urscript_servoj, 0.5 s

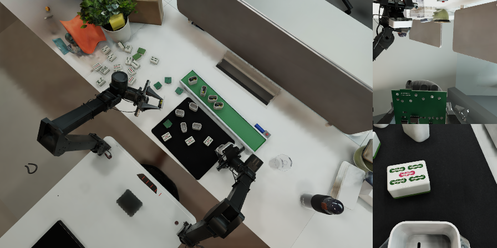R joints 0 121 78 -32 -54 -73, 418 -167 31, 14 81 -57, 98 -18 0, 48. L joints 5 77 47 8 66 -159, 349 174 234, 44 -88 -18, 90 44 0, 38. Camera 208 -118 1071, 18 16 -97, 68 -74 0
servoj([-0.0059, 2.1187, 1.3537, -0.5551, -0.9457, -1.2734]) # right
rq_move(116) # right
servoj([0.0806, 1.3366, 0.8218, 0.1479, 1.1505, -2.7784]) # left
rq_move(144) # left

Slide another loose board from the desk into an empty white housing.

servoj([0.0087, 2.0683, 1.3871, -0.6401, -0.9415, -1.2610]) # right
rq_move(152) # right
servoj([0.0175, 1.3729, 0.8583, 0.1662, 1.1285, -2.7969]) # left
rq_move(180) # left
